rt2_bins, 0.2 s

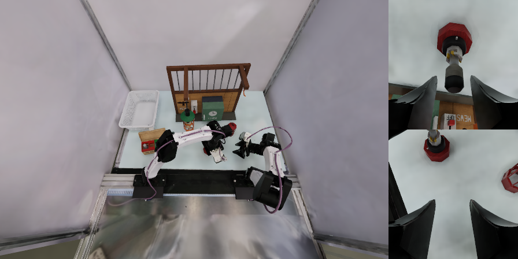R 180 -227 115, 39 82 -43, 90 -43 0, 50. L 208 -66 105, 1 -1 -100, -39 92 -1, 50. Camera -180 7 961, 50 2 -86, 1 -100 -2

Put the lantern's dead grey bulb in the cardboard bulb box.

0 128 128 128 128 128 128 105 128 128 129 127 127 128 104
